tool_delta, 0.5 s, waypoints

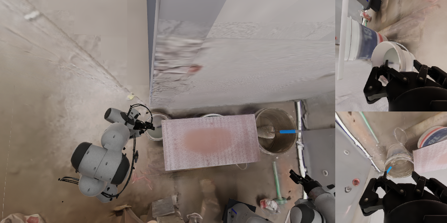R 864 1122 -143, 14 88 46, -95 -1 31, 88. L 70 1454 107, 70 67 -22, -71 68 -17, 89. Camera 1624, 13 98 16, 99 -13 0

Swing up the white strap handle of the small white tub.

L502479499500502500500
